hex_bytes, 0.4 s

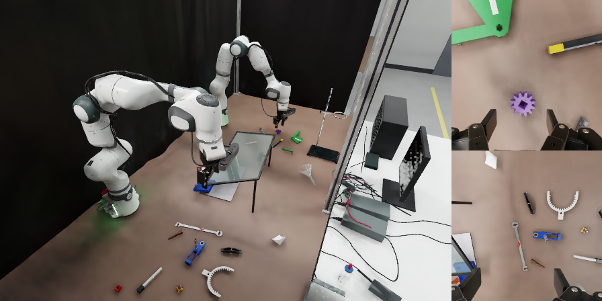R -58 687 736, -1 100 6, -45 5 -89, 88. L 423 1048 1740, -1 100 1, -81 0 -59, 65. Camera 1122, 0 60 80, 100 0 0

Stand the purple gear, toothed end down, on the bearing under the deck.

8008008008008008000008077FA800800800800438
